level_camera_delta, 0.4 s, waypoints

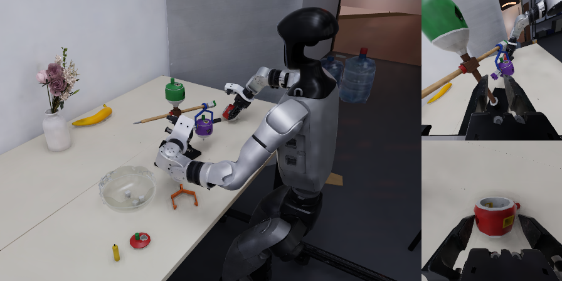R 87 689 1329, -53 83 14, 25 -1 97, 78. L -72 563 990, 24 1 97, 90 37 -23, 26. Camera 718, 0 52 85, 100 0 0

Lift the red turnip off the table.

R499500500500499500467 L500499500499501500501
